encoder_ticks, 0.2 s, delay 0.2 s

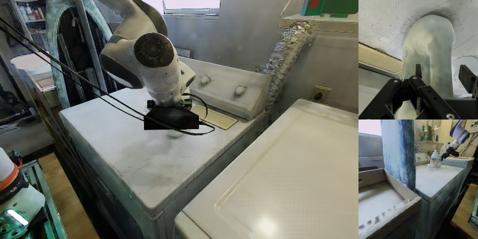R joints -7 -1 -22 -137 58 132 -118, 510 -153 95, 45 46 -76, -71 70 -1, 56. Camera 160 -595 424, 55 64 -53, 74 -67 -5
1966,2041,1797,494,2706,3555,706,56

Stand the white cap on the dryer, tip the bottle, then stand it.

1944,1974,1769,487,2619,3510,752,88
